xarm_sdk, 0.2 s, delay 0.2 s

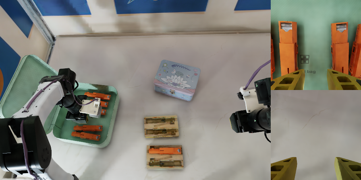R 247 -270 168, 27 6 -96, 19 -98 -1, 45. L 295 303 50, -8 -20 -98, -100 6 7, 26. Camera 11 7 856, 45 11 -89, 5 -99 -10
right.set_servo_cartesian([246.8, -270.1, 168.2, -179.4, -16.3, 11.0])
right.set_gripper_position(412)
left.set_servo_cartesian([295.0, 302.8, 50.3, 175.8, -11.7, -92.8])
left.set_gripper_position(243)

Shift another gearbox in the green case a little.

right.set_servo_cartesian([246.7, -270.1, 168.1, -179.4, -16.3, 11.0])
left.set_servo_cartesian([261.2, 282.6, 56.3, 179.2, -11.0, -89.9])
left.set_gripper_position(251)
